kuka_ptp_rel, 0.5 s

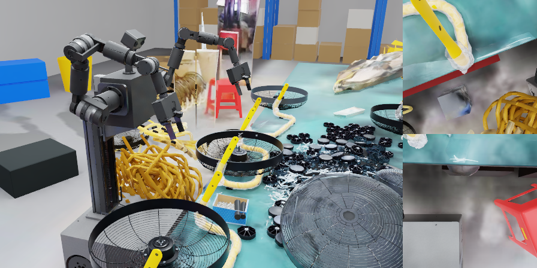R joints 69 75 94 89 -17 51 5, 469 -346 305, 33 1 -94, 0 -100 -1, 86. L joints -74 76 112 -82 -3 -60 -128, 585 475 307, 34 -1 -94, -40 -91 -14, 86. Torso joints 479. Base. Head 0 32. Camera 1035 -1746 849, -29 89 -34, 95 31 0

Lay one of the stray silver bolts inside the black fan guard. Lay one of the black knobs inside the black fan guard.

SET_base({forward 24.7, left 3.1, turn_left 0.00})
